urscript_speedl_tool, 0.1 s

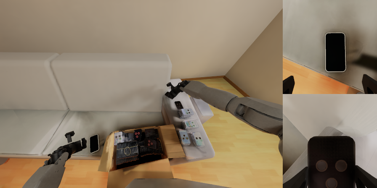R 295 693 594, -30 91 29, 69 0 72, 59. L -457 737 155, -18 87 47, 93 0 36, 89. Base. Camera 971, 0 75 66, 100 0 0

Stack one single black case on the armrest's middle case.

speedl(in_tool([-0.008, -0.003, 0.004, 0.00, 0.00, 0.00]), a=5) # right
rq_move(178) # right
speedl(in_tool([0.000, 0.000, 0.000, 0.00, 0.00, 0.00]), a=5) # left
rq_move(3) # left
set_base([0.000, 0.000, 0.00])
